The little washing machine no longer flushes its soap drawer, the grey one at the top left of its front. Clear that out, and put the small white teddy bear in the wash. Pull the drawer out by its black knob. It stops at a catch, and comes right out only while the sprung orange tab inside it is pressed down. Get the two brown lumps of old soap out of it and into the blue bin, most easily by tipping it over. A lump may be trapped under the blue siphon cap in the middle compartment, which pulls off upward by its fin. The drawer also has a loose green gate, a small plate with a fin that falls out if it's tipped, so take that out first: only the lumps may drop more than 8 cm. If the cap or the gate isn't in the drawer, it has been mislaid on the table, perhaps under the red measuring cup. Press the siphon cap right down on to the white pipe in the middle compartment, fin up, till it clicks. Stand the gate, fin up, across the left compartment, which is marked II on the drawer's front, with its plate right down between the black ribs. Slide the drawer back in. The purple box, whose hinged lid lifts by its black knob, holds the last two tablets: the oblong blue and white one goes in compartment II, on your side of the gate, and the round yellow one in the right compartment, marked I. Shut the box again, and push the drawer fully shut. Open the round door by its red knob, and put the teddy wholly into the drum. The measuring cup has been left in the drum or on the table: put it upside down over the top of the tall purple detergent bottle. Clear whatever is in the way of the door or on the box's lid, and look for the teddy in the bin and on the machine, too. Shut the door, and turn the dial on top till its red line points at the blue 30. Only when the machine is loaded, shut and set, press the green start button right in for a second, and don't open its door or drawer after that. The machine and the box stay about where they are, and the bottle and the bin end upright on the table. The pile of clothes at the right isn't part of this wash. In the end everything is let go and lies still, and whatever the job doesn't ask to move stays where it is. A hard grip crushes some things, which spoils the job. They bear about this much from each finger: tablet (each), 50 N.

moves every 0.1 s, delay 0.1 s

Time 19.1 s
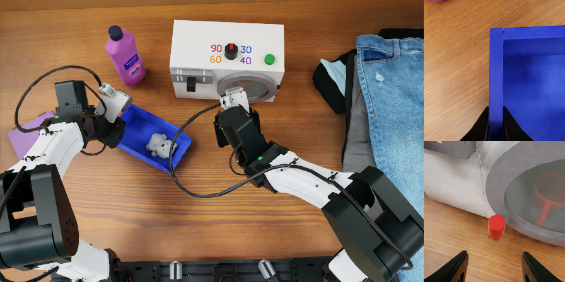C571 R508707340480555581597498526041 L436716338521589541586502450008

hold
hold
R497505508 L500500500500500500519
R496509514 L500500500500500500519
R497509514 L500500500500500500513
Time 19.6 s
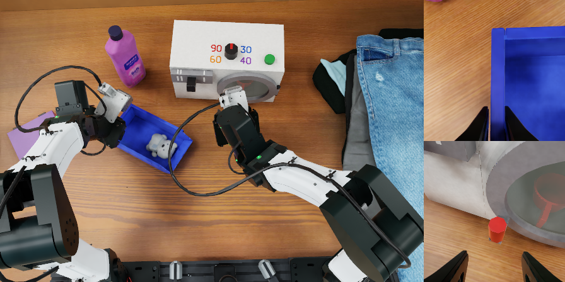C571 R507709341480555581597497526041 L436716338521589540586502450025

R497507512
R498504513 L500498500
R499503512 L500498500
R500503511 L500498500
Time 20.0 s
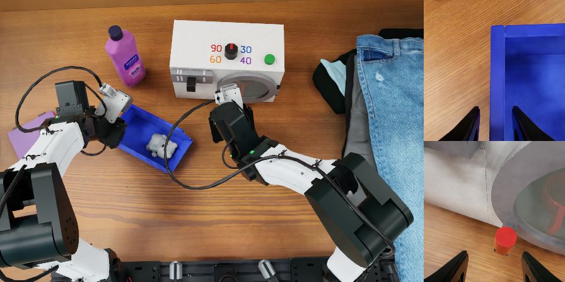C571 R505712344480555581597497525041 L437716338521589540586502450025

R500503510 L500498500
R500502510 L500498500
R501503509 L500498501
R501503510 L500497501
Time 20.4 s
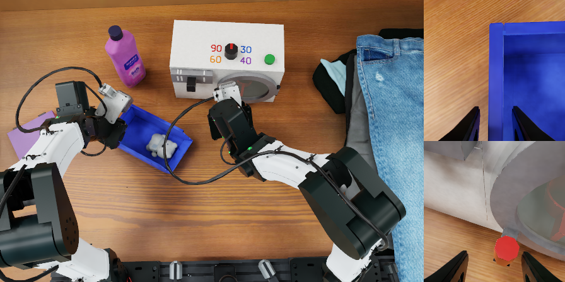C571 R504713346480555581597498525041 L437717338522589540586502450025

R501503509 L500497501
R501501507 L500497501
R501500505 L500497501
R501499504 L500497501
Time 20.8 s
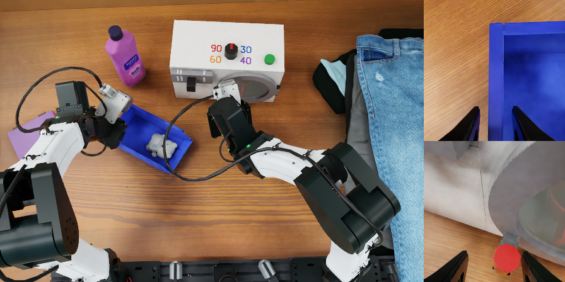C571 R504714348480555581597498525041 L437717338522589540586502450025

R502499504 L500497501
R502499504 L500497501
R502499504 L500497501
R502500503 L500498501
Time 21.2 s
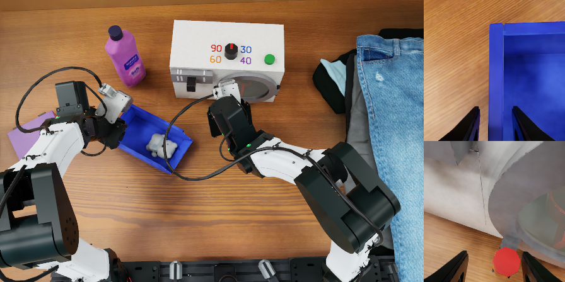C571 R504714348480555581597498526041 L437716338521589540586502450025

hold
hold
hold
hold
